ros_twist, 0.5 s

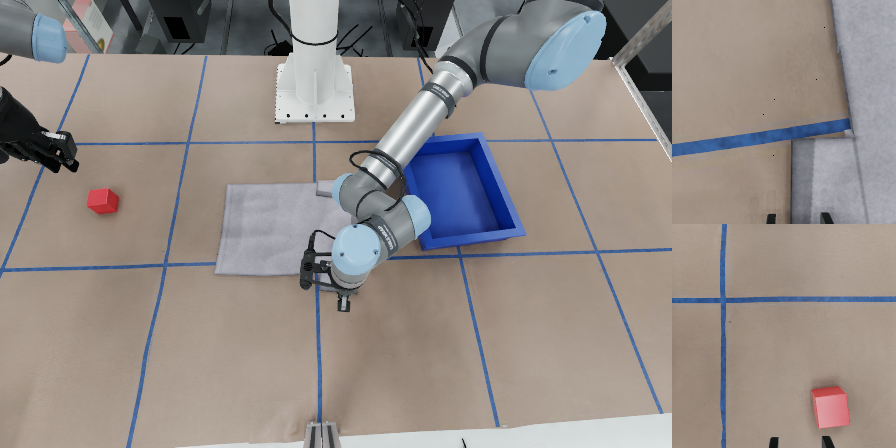R 450 -528 242, 0 0 -100, -1 -100 0, 34. L 687 55 26, 0 1 -100, -99 15 0, 34. Camera 855 -11 803, -41 7 -91, 6 100 5

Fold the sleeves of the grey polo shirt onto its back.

right_twist: {linear: {x: 0.000, y: 0.000, z: 0.000}, angular: {x: 0.00, y: 0.00, z: 0.00}}
right_gripper: {position: 0.034}
left_twist: {linear: {x: 0.000, y: 0.000, z: 0.002}, angular: {x: 0.00, y: 0.00, z: 0.01}}
left_gripper: {position: 0.000}
